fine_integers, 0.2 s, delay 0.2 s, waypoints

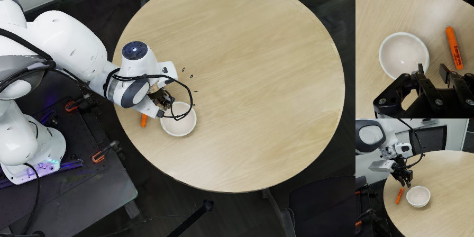R 416 -76 110, 8 -18 -98, -49 85 -20, 38. Camera 249 -463 1316, 15 25 -96, 85 -52 0
41599,-7565,11004,-7903,29950,-3069,3796

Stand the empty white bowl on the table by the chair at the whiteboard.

41380,-7433,10886,-7748,29812,-2939,3822
